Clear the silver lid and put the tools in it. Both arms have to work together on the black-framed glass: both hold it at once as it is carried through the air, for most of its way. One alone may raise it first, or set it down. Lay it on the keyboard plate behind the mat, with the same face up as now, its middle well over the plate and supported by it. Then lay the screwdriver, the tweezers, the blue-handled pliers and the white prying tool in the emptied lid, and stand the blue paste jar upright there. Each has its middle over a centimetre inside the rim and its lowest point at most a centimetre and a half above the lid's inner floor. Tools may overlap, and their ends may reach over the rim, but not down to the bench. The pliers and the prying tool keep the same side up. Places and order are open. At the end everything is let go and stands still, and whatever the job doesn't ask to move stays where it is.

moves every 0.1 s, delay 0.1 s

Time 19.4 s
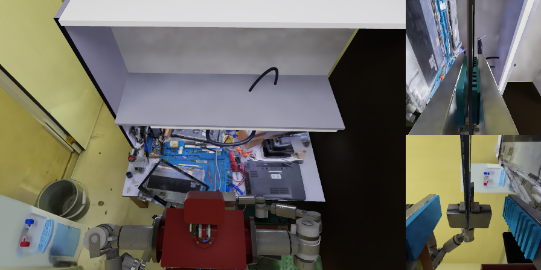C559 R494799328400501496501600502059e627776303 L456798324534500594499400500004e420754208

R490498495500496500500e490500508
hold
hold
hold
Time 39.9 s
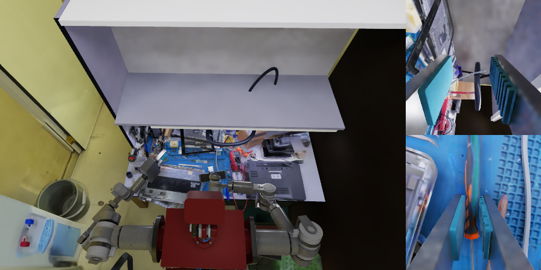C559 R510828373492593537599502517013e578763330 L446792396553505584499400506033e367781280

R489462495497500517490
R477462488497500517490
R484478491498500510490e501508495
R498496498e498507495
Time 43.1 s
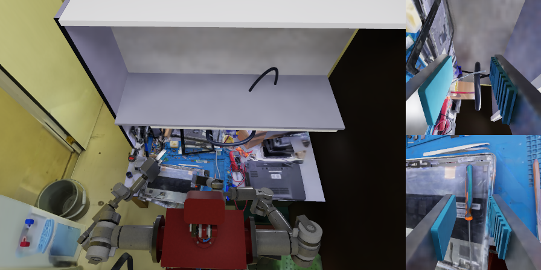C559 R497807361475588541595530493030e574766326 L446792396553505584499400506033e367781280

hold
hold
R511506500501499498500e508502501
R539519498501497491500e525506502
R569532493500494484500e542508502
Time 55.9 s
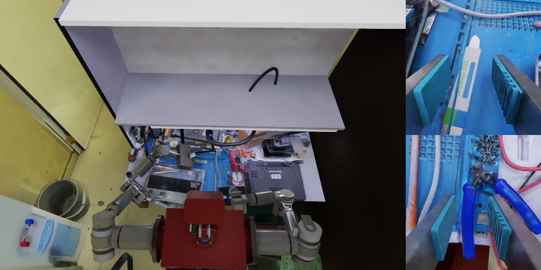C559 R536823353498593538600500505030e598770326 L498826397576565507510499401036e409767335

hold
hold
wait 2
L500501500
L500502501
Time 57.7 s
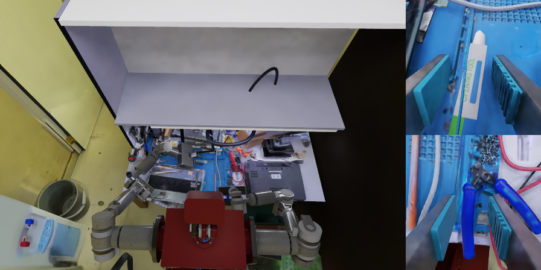C559 R536823353498593538600500505030e598770326 L498829399576565505507500400036e415763338

L500500500
L500500500
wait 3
L500501500
L500501500500500500475
L500500500500500500475
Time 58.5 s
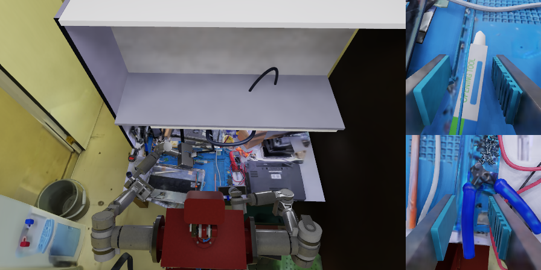C559 R536823353498593538600500505030e598770326 L498829399576565506507500400019e415763338

L500501500500500500492
L500501500500500500494
L500500500500500500494
L500500500500500500494
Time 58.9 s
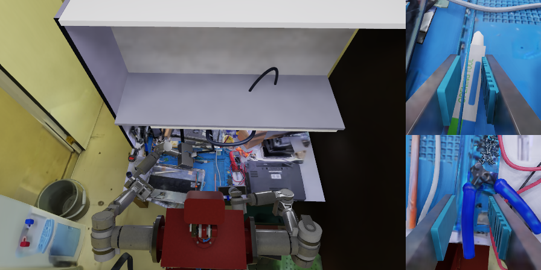C559 R536823353498593538600500505030e598770326 L498829399576565505507500400018e414763338

L500483500500500500504
L500466500
L491466491
L484470482
L489487488
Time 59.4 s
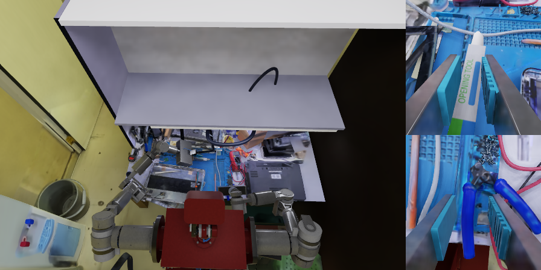C559 R536823353498593538600500505030e598770326 L497816396576564506507500400018e407765337

L496498498
hold
hold
L496501498e495501498
L486502494501499500500e483505493
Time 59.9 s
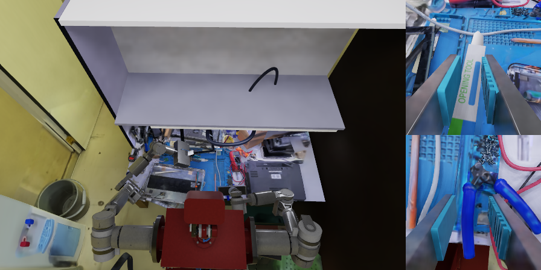C559 R536823353498593538600500505030e598770326 L494814394576565505507500400018e400767335

L474505487e469507486
L467507476501500500500e458507480
L466506465501501501500e453505476
L468506457499503501500e454500474
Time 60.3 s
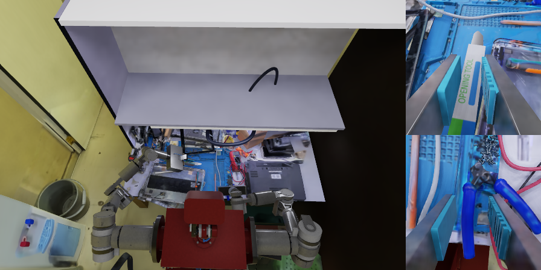C559 R536823353498593538600500505030e598770326 L483815387576565507507502400018e388768330

L474504455498504500500e459496476
L481501460498503500500e468495480
L488501474e480496487
L495501490e493498496
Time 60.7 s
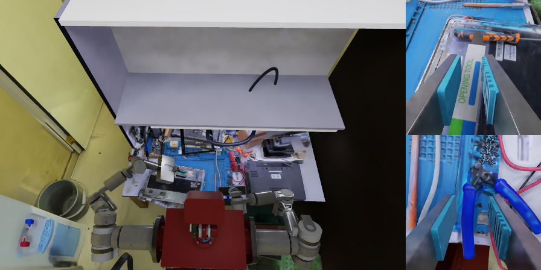C559 R536823353498593538600500505030e598770326 L473816370576565502502501400018e373768321

hold
hold
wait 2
L500506500
L500512500
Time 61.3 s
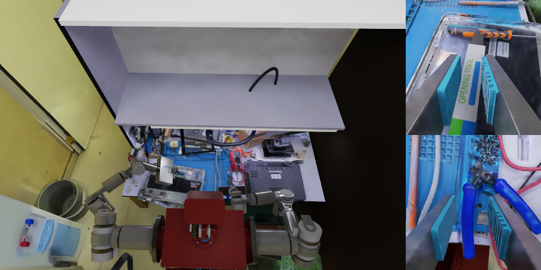C559 R536823353498593538600500505030e598770326 L472817368576565502503500400018e371767320

L500514500499501500500
L500513500
L501509500
L501504500500500500514
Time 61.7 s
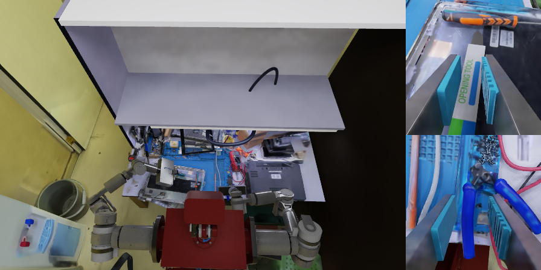C559 R536823353498593538600500505030e598770326 L472822368576565501502499400018e372769319

L500501500500500500510
hold
hold
hold
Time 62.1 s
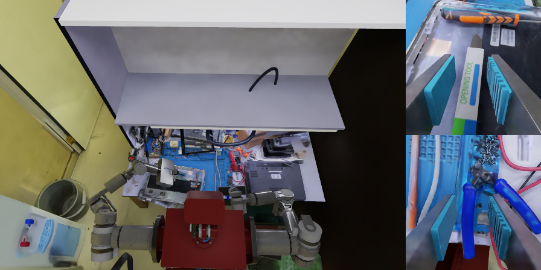C559 R536823353498593538600500505030e598770326 L472823368576565501502499400028e372769319

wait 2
L500486500
L500472500
L486465502500500500521
L472462502500500500521
L481478501500500501505
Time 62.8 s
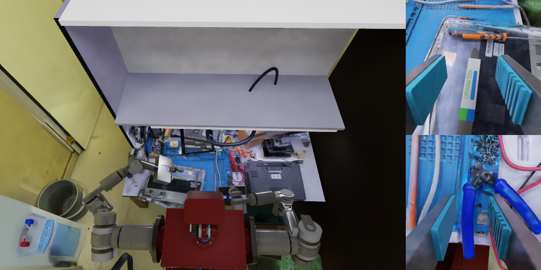C559 R536823353498593538600500505030e598770326 L468811368576565500501499400046e369765320

L495495500
hold
hold
hold
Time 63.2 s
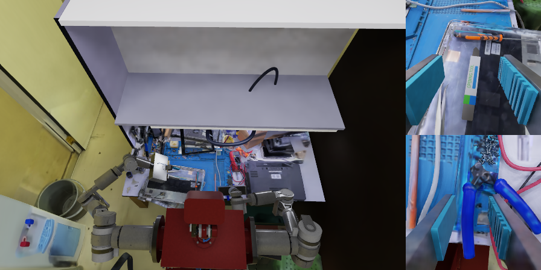C559 R536823353498593538600500505030e598770326 L465807369576566500501499400049e364759320

L484505502501500504500e494494499
L444514504502502515500e480477497
L400516505503504527500e468458495
L376507503502503531500e464448490
L383495499500501528500e470451486
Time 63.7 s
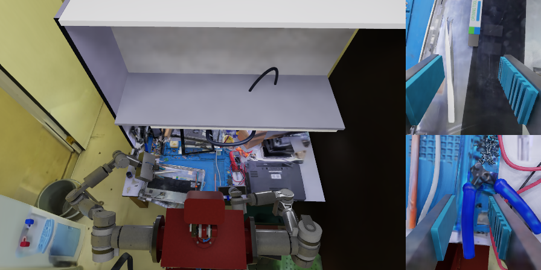C559 R536823353498593538600500505030e598770326 L435812371554584500497502400049e357750319

L422492497499499518500e482467489
L470496498500499507500e493487495
L495499500
hold
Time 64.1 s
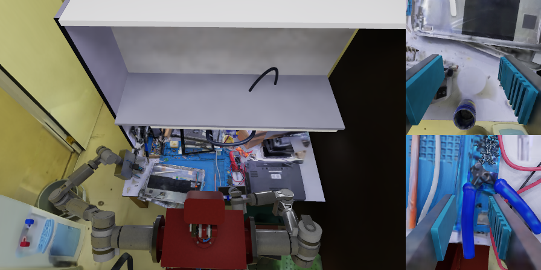C559 R536823353498593538600500505030e598770326 L407811371534594501497502400049e349737315

hold
hold
L481509501499500505500e500499500
L444525503498500514500e499497500
L438525501498500516500e498496499
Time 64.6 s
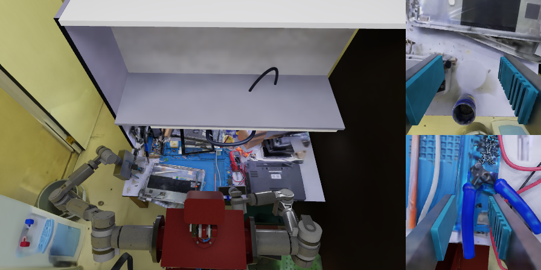C559 R536823353498593538600500505030e598770326 L401814371528596500497501400049e349737315

L470511499499499508500e499498499
L495502500
hold
hold
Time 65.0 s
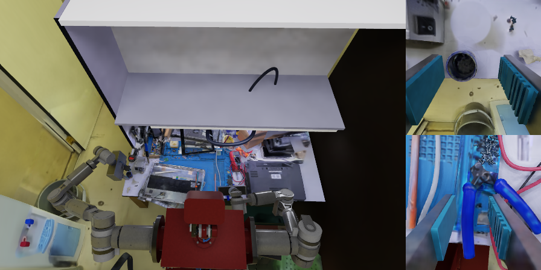C559 R536823353498593538600500505030e598770326 L388819372517598499497500400049e348736315

hold
L498505503
L497510505
L498507503
L500509501
L500513500
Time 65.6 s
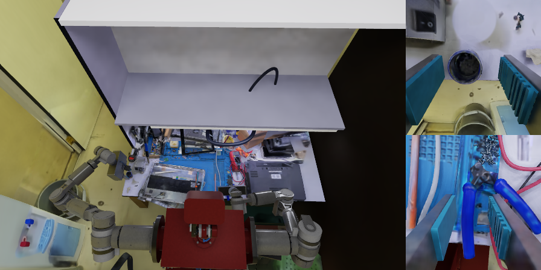C559 R536823353498593538600500505030e598770326 L388822373518598499498500400049e349738316

L500514500
L500514500
L500510500
L500504500500501500460
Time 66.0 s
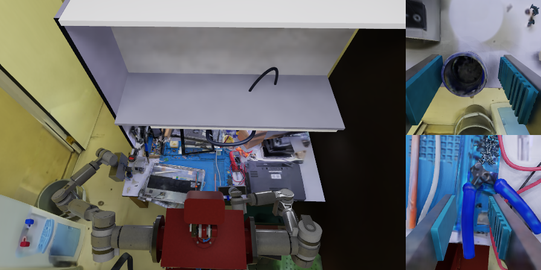C559 R536823353498593538600500505030e598770326 L388827373518598499498500400049e350740316

L500501500500501500460
L500500500500500500466
L501500500500500500466
L501500500500500500466
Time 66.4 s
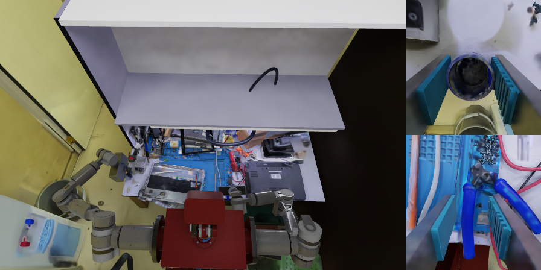C559 R536823353498593538600500505030e598770326 L388828373518598499497500400034e350740316

L500483500
L500466500
L513461497
L526461492
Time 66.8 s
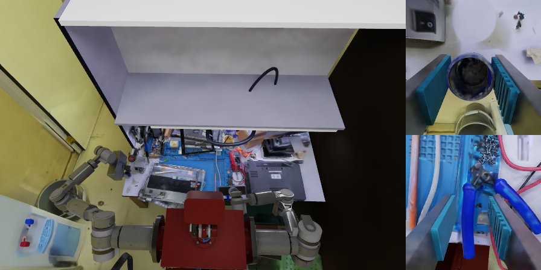C559 R536823353498593538600500505030e598770326 L389819373518598499497500400034e349737316

L516478495
L502495500
hold
hold
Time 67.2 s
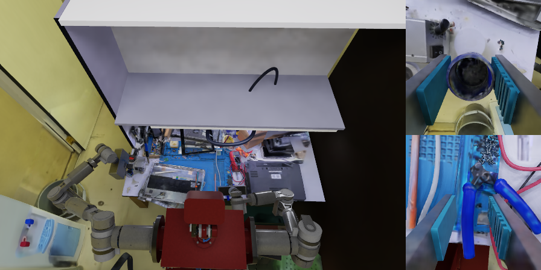C559 R536823353498593538600500505030e598770326 L395811371518598499497500400034e349735317

hold
L511505496499503500490e505507505
L536518487498512501490e515523514
L563527479498520501490e528538522
L577525475499523500490e537545523
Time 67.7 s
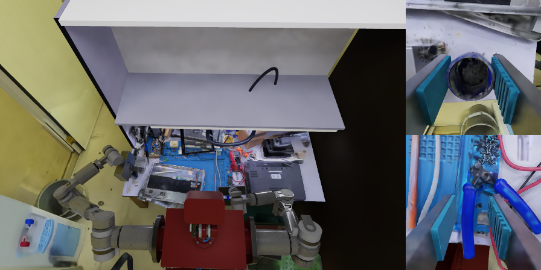C559 R536823353498593538600500505030e598770326 L405816367516599496484498401034e353741320

L573517477501521498490e538541518
L548508485502513498490e526526510
L518502494501505499490e510510503
L503501500
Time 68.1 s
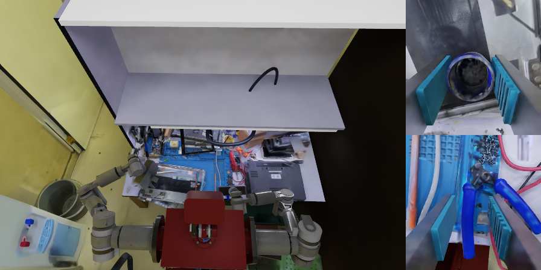C559 R536823353498593538600500505030e598770326 L429822358517598492460500408034e366755326

L500500501
hold
hold
L500500500500500500518
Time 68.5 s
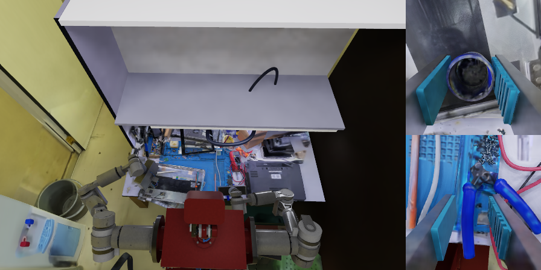C559 R536823353498593538600500505030e598770326 L429822358517598492460500408034e366755326

L500500500500500500518
L500500500500500500510
hold
hold
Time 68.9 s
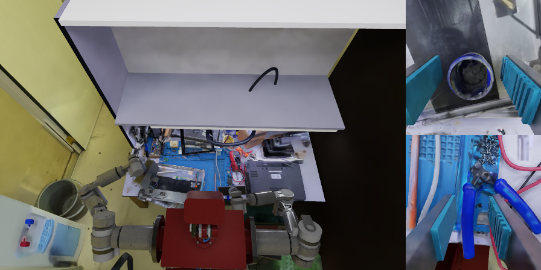C559 R536823353498593538600500505030e598770326 L429822358517598492460500408052e366755327

hold
L500486500
L500473499
L501466500
L500462501e504490509
L497453502500500500521e503484511
